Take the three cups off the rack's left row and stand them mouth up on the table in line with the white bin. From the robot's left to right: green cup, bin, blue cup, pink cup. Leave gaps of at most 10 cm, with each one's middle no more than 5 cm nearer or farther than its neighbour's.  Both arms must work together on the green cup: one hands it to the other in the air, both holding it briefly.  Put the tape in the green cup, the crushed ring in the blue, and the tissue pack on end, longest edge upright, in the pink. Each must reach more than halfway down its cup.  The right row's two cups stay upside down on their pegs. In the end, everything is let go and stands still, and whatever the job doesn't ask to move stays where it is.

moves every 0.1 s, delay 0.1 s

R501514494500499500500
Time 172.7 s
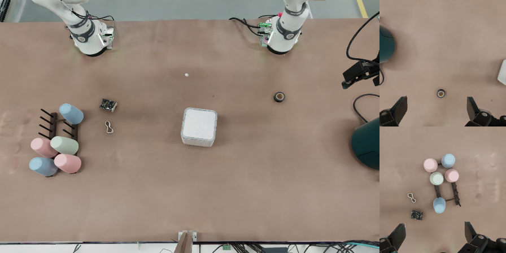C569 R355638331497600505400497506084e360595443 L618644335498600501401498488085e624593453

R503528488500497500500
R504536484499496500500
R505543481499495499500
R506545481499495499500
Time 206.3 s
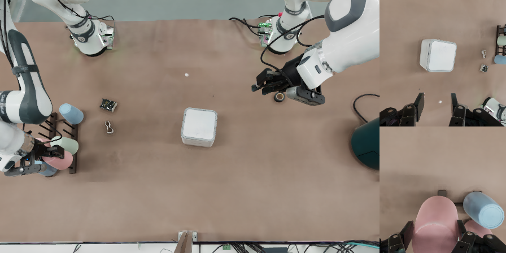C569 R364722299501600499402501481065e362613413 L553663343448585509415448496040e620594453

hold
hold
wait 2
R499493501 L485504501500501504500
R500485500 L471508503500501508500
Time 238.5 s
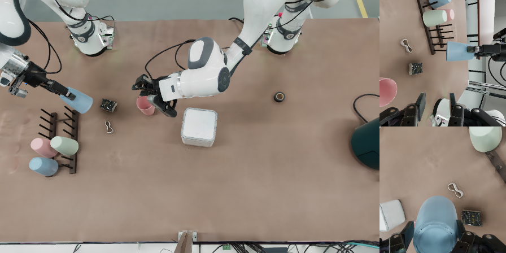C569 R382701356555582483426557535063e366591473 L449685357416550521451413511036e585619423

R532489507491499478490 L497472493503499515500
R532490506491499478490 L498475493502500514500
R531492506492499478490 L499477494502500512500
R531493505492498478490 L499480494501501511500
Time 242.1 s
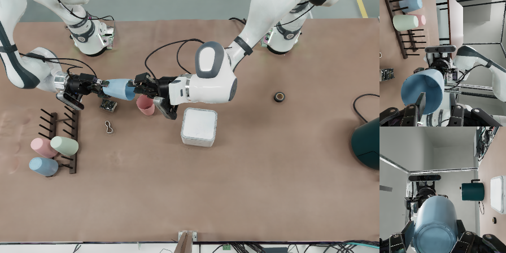C569 R429686358596482478517598496063e360597438 L447674353407529521472404506036e590620420

R500498502
R500498502
R500498502
R500498502
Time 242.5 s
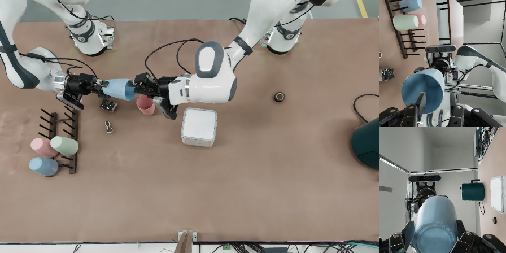C569 R429686358596482478518598496063e360597438 L447674354407529521471404506036e589620420

R500498502
R500498502
R500498502
R500498502
R500498502
R500499502
R500500502
R500501502
R500502502
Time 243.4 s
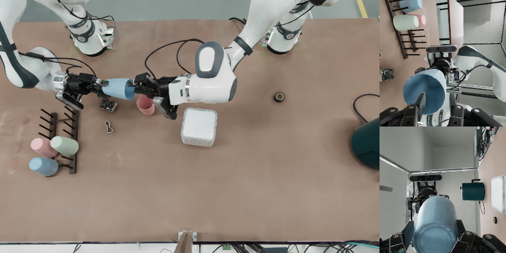C569 R429685358596482478518598496063e360597438 L447674353407529521471404506036e589620420

R500502502
R500501502
L498500502
L495500504
L493500505
L493500505
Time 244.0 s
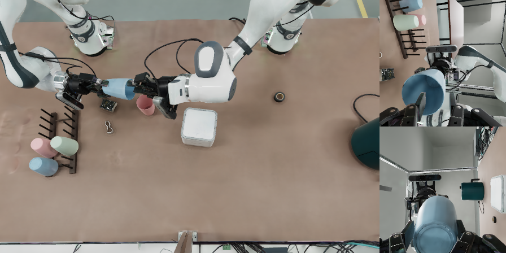C569 R429686358596482478517598496063e360597438 L447674354407529521471404506036e589620420

L492501504
L491501503
L490502502
L490502501
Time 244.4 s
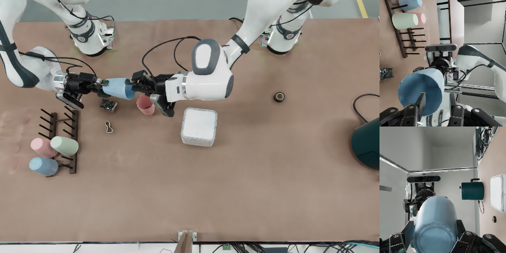C569 R429686358596482478517598496063e360597439 L445674356407530521471405506036e588620421

L489503500
L489504499
L488505498
L488506498
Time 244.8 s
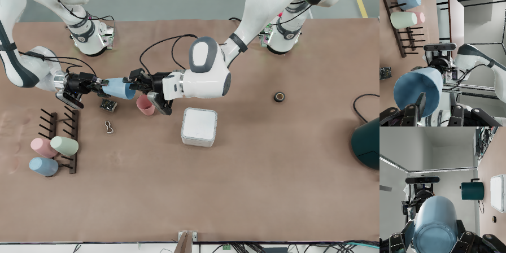C569 R429686358596483478517598496063e360597439 L443674357407530521471405506036e587620421

L487506498
L487506498
L486506498
L487505498
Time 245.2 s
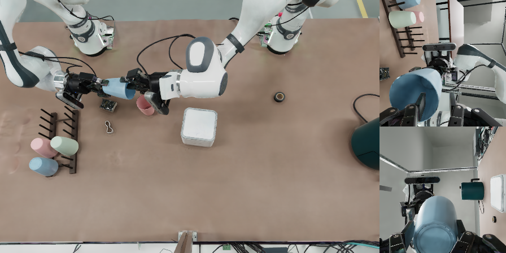C569 R429686358596483478517598496063e360597439 L440674358407530521471404506036e586622421

L490505497
L493505496
L496505496
L497505496
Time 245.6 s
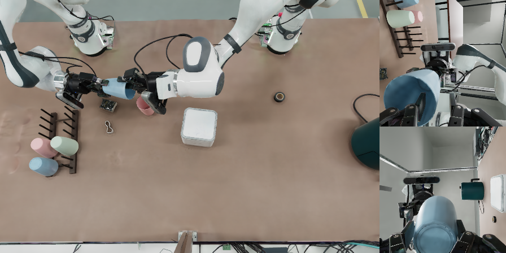C569 R429686358596483478517598496063e360597439 L438674358407529521471404505036e584623421

L498505496
L498505496
L498505497
L498504498
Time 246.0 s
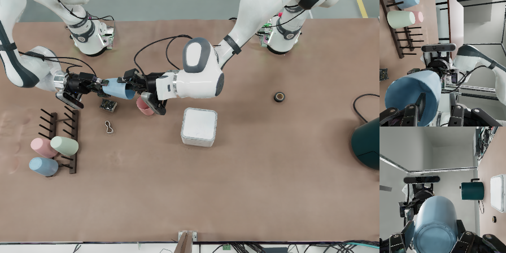C569 R429686358596483478517598496063e360597439 L438675357407530521471404506036e584623420

L498502499
hold
L499498502
L500497503
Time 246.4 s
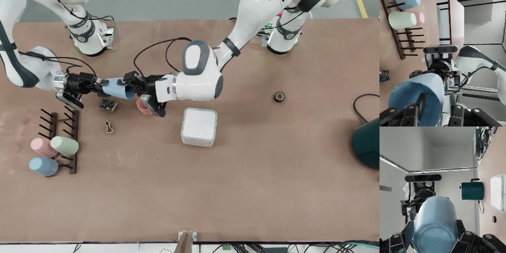C569 R429686358596483478517598496063e360597439 L437676356407530521471405506036e583625419

L501498502
L501499501
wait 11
L501499502
L501500502
L501500502
L501500502500501500464
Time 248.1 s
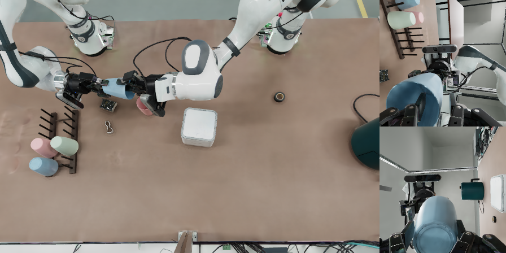C569 R429686358596483478517598496063e360597439 L437676357407529521471404506036e583625419

L501500502500501500464
L501500501500501500464
L501500501500500500480
L501500500500500500495
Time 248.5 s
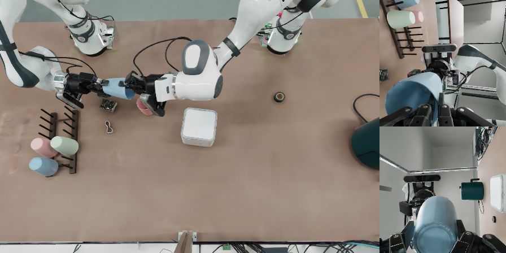C569 R429686358596483478517598496063e360597439 L437675357407529521471404506005e584625419

L501500500500500500495
L501500500500500500495
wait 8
R499500499500500500522
R499500499500500500522 L501500500
R498501499500500500522 L502500500
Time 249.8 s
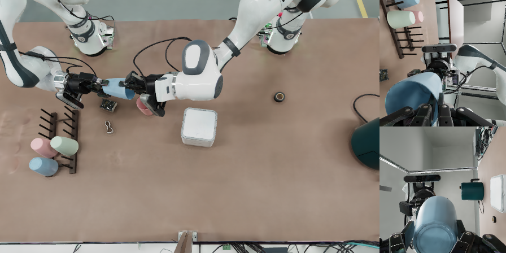C569 R429686358596483478517598496068e360597439 L437675357407529522471404506005e584625419

R497501500500500500517 L503501500
R483505501501500503505 L514500498498501499496
R470508502502500505500 L524500496496501498496
R471508504502499506500 L523499496496501498496
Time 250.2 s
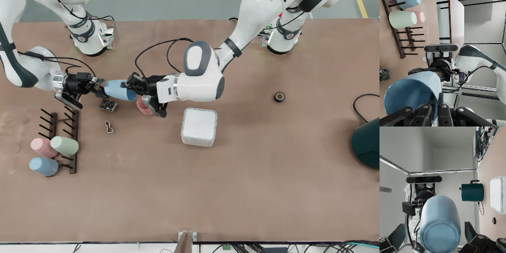C569 R427686357596483477516599496085e359597439 L439676356407530521471405506004e585624419

R468511500504499512500 L521506498493505494496
R469513495507499517500 L517514501489509491496
R468513490509499523500 L513521501486512488496
R467511486510499526500 L510525500485513486496
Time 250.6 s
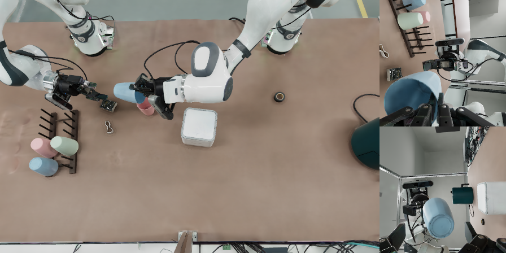C569 R416692355596497474504600500085e358596442 L448680355412539526464408518004e588622419

R466509484510499527500 L506526498485513485496
R465509483510500528500 L501523497485513486496
R464511483510500527500 L497523496485513486496
R463513482510500527500 L495524494484514487496
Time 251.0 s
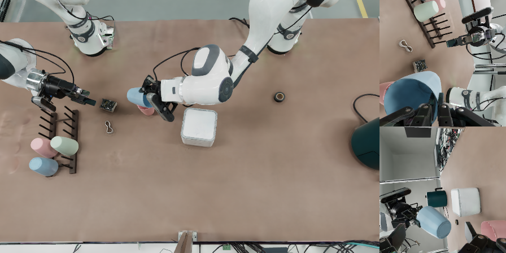C569 R407695349594521474480598509085e358594449 L454687356423556530455418535004e587622420

R464515482510500527500 L494527493484514487496
R464516480510501527500 L493529492484514487496
R465516479510501527500 L492529492484513487496
R466516479510501528500 L492529492484513487496
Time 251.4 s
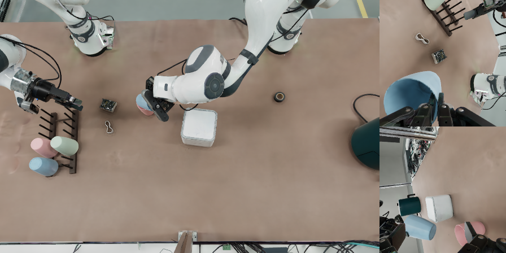C569 R396700344584548475456588518085e358593453 L458695356438572531450433555004e583625420

R466515478509501528500 L492528492484514487496
R466515477509501528500 L493527493483514487496
R465516476509501527500 L493527492483515487496
R465518474510501527500 L493527493482515487496
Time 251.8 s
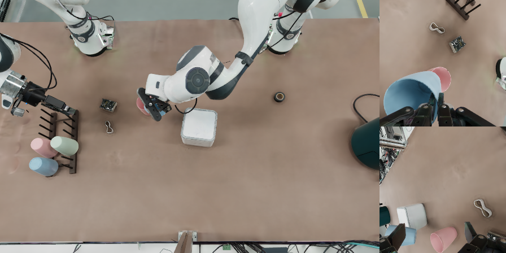C569 R385704339567571479434570527085e359593452 L462704356454585528450450571004e578629420

R465520472510501527500 L493527494482516487496
R465523469510501527500 L493528494482517487496
R466525467510501526500 L493528495482517487496
R466525466509501526500 L493528494482517487496
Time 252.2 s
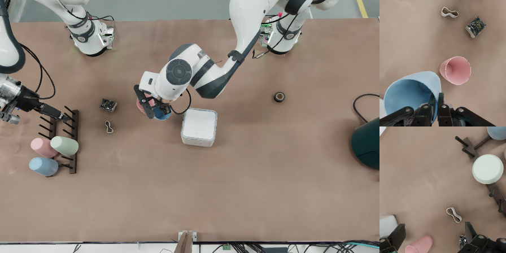C569 R374707334545588485419547534085e359594449 L465712355472594519455470584004e573632422

R468523467509501524500 L493527494482517487496
R470521469508501522500 L493527495482518487496
R474519472507501520500 L493527496482518487496
R475517475506500518500 L493528496482517487496
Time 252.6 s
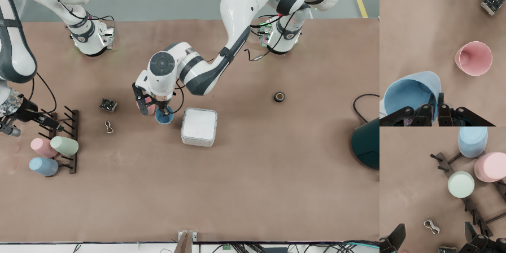C569 R365712328523597492411524539085e359596441 L469721354489599507466489593004e569636424

R478514478506500515500 L491532497485514490496
R480512481505500513500 L488536497488512493496
R485509486505500509500 L486528497491508497496
R488508488504500508500 L485527496493506500496
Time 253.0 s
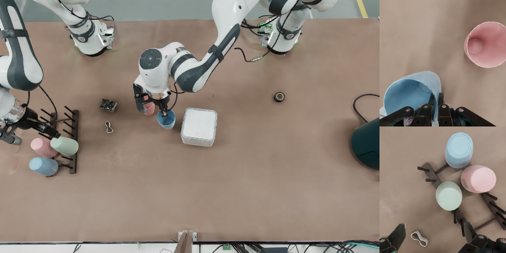C569 R360715323510599496409511540085e360598436 L471730354502600497476503597004e565639427

R489507490504500507500 L485524497495505501496
R490507491504499507500 L485521497495505501496
R491506492504499507500 L484519498495504501496
R491506492503499506500 L483517499495504502496
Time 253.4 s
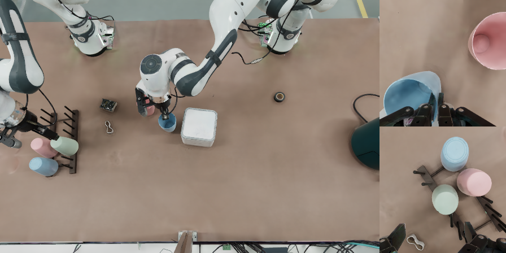C569 R358716322506600497409507541085e360599433 L471737353503600496478505597004e564642427

R492506492503500506500 L483515499496504502496
R492506493503500506500 L483512499496504502496
R492506493503499505500 L483511499496504502496
R493506493503499505500 L483511499496504502496
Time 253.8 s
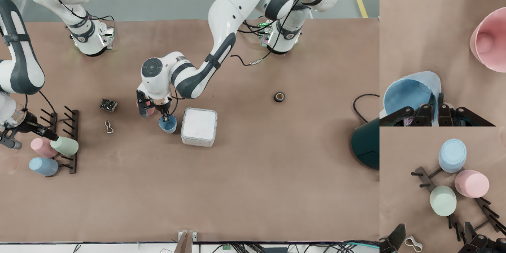C569 R357716322504600498409505541085e360600433 L472742353503600496478505597004e563643426

R493506493503499505500 L483510499496503502496
R493506494503499505500 L483509499496503502496
R494506494503499505500 L483507499496503502496
R495505494502500503500 L482505499496503502496
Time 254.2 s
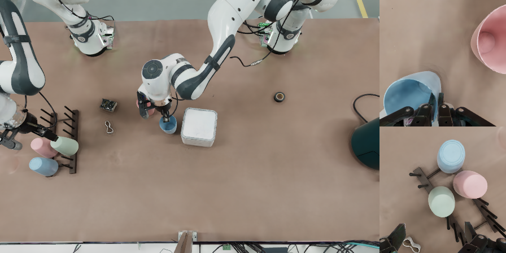C569 R356716321502600499409502541085e360600432 L472744353503600496478505597004e563644426

R497504495 L482504499496503502496
R498502497 L482504499496503502496
L482504499496503502496
L482504499496503502496
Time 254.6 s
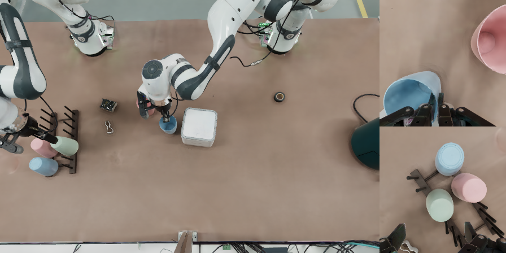C569 R355718320500600500409500541085e360601429 L471744353503600495478505597004e562645426

R500498502 L484504499496503502496
R501498502 L488503499497503501496
R501498502 L493503498
R501498502 L497502498
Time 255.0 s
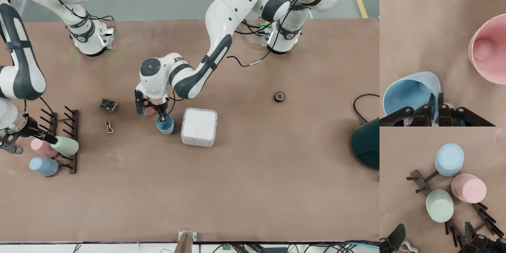C569 R355718319500600500409500541085e360602429 L468744353501600492481508598004e561646427

R500498502 L500501497
R500498502 L502501498
R500498502 L502501499
R500498502 L503501500
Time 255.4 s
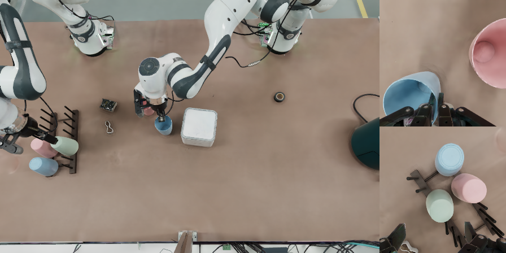C569 R355718319500600500409500541085e360602429 L467744353501600491482509598004e561647427

R500498502 L503501501
R500498502 L503501501
R500499502 L503501501
R500499502 L503501501
R500500503 L503501501
R500500503 L502501501
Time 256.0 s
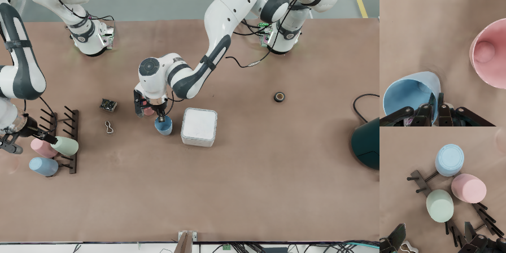C569 R355717319500600500409500541085e360602429 L467744352501600491481509598004e561647427

R500501503 L502501501
R500501503 L502501501
R500501502 L502501501
L502501502
L502501502
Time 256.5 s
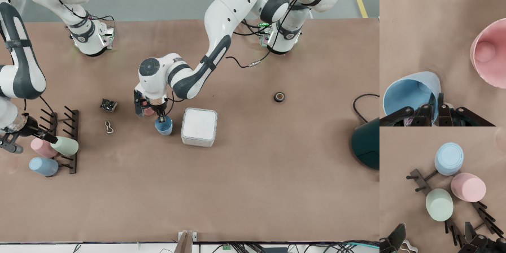C569 R355717320500600501409500541085e360601429 L467744352501600491481509598004e561647427

L502501502
L502501502
L502501502
R499515499500500500493 L502501502501499500532
R499530499500500500493 L502501502501500500532
R498534497499500500493 L502501502501500500532
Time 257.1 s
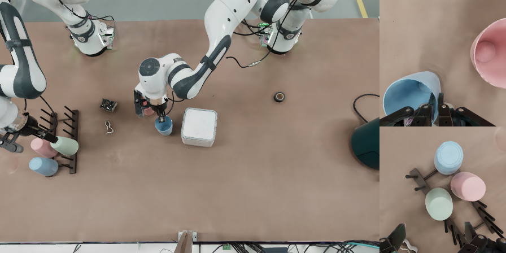C569 R355718321500600501409500541081e360601429 L467745352501600491481509598010e561647427

R498543494 L500499503500500500520
R497546492 L498496504500500501507
R497546490 L497494504
R498535490 L497494503
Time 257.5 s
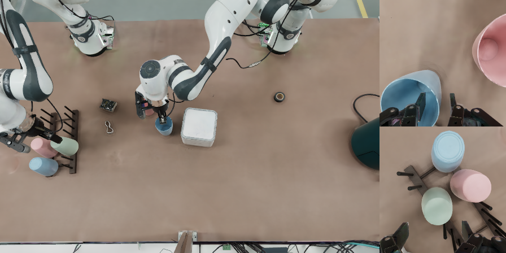C569 R355728322500600500409500541077e360603427 L468746352502600492481508598036e561648427

R498531489 L498494502
R498526489 L500494502
R498524490 L501496501
R498523490 L502498501
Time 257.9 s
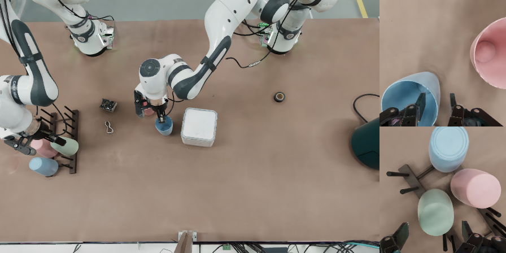C569 R355735322499600501409499541077e360605423 L467745352501600492481508598036e561647427

R499522491 L502500501
R499521491 L501501501
R499521491
R499521491
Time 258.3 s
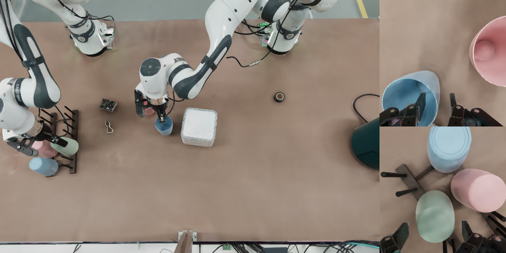C569 R354739322499600501409499541077e360607421 L467745353501600492481508598036e561646427

R499520491
R499517491
R499514491
R499511491
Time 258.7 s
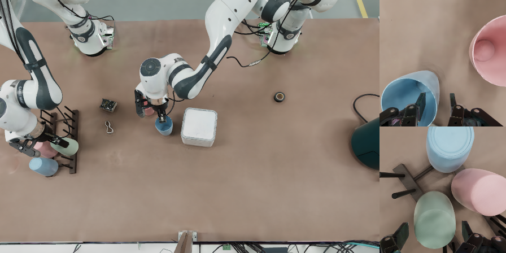C569 R354741322499600501409499541077e360608420 L467745353501600492481508598036e561646427

R499510491
R499509492
R499507493
R500504494
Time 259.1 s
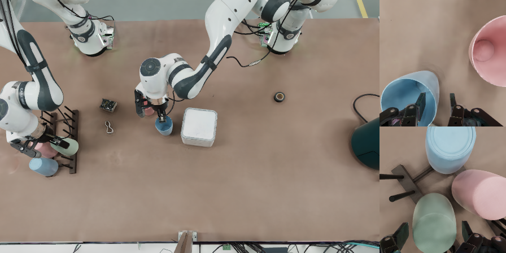C569 R354743321499600500409499541077e360608419 L467745353501600492481508598036e561646427

R501501495
R502499497
R502498499
R502498501
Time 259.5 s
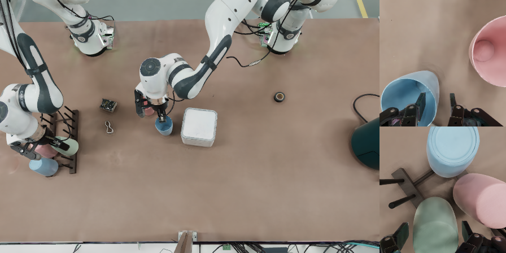C569 R354744319500600500409500541077e360610417 L467745353501600492481508598036e561646427

R502499502
R502499503
R501499503
R501499503
R500499503
